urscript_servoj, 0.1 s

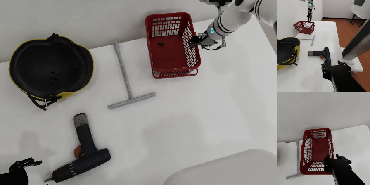R joints 91 94 -75 42 53 36 -21, 509 -251 128, 31 7 -95, -17 -98 -12, 40. L joints -7 -60 125 65 -130 -70 118, 220 323 159, 8 -61 -79, -99 -13 0, 62. Camera 123 71 821, 36 -10 -93, -27 -96 0
servoj([1.5850, 1.6467, -1.3132, 0.7376, 0.9279, 0.6364, -0.3700]) # right
rq_move(92) # right
servoj([-0.1191, -1.0515, 2.1749, 1.1355, -2.2755, -1.2224, 2.0592]) # left
rq_move(2) # left

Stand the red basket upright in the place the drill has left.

servoj([1.4944, 1.7027, -1.3441, 0.5964, 0.9080, 0.6615, -0.3079]) # right
rq_move(178) # right
rq_move(0) # left
